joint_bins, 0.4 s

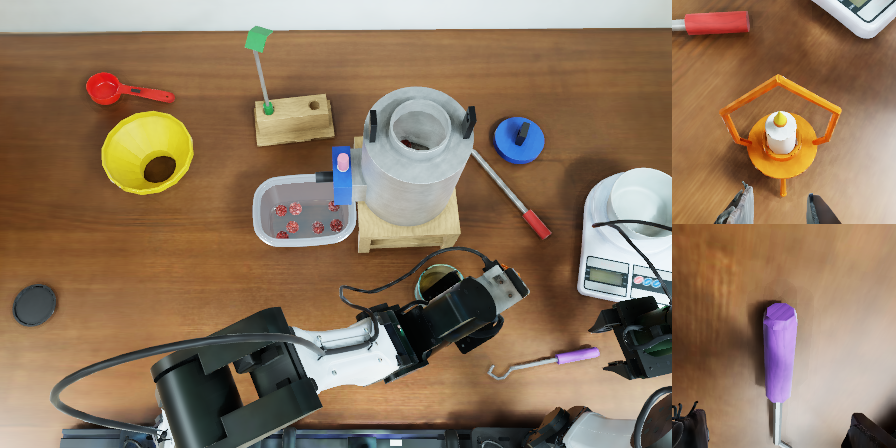R joints -44 87 46 -64 -9 33, 145 -348 66, -7 29 -95, -98 -22 1, 42. L joints -66 109 53 19 -8 -2, 219 -183 78, 44 -66 -61, -84 -55 -1, 22. Camera 30 33 898, 35 1 -94, 1 -100 -1

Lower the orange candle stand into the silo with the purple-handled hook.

132 134 108 155 126 136 113 128 128 128 128 128 128 56
